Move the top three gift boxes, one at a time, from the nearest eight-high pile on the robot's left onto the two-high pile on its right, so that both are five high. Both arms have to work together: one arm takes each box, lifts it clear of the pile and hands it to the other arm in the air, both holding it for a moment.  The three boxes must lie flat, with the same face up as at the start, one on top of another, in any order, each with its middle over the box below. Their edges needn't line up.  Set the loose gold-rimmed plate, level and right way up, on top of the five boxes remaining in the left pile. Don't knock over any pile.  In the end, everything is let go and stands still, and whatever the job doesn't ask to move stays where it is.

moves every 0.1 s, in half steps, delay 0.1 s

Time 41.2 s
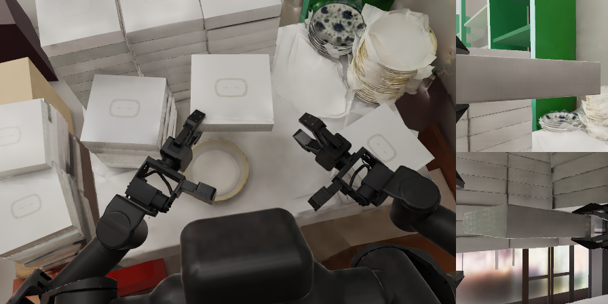C568 R538704353428500570500400500079e632675254 L486706357548502588498600498043e405710241

R480498522 L565486510e558534520
R491498511 L529490507
R499500506 L510490503
R502502502 L500490500
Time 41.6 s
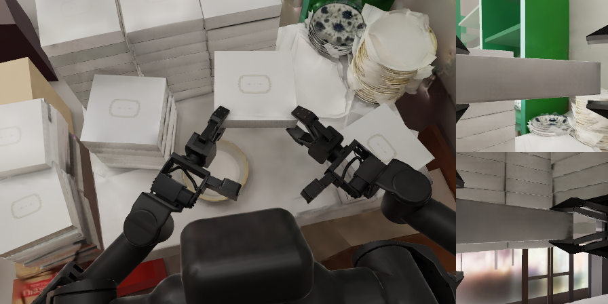C568 R535704357428500570500400500079e630678257 L497706358549502587499600498043e415717245

L500490500
L500490500
L500490500
L500492500
L500494500
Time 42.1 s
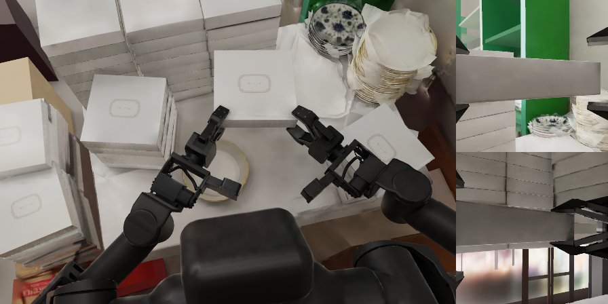C568 R535704357428500570500400500079e630678257 L497705358549501587499600499043e415717245

L500496500
hold
hold
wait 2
R493502505500500500483
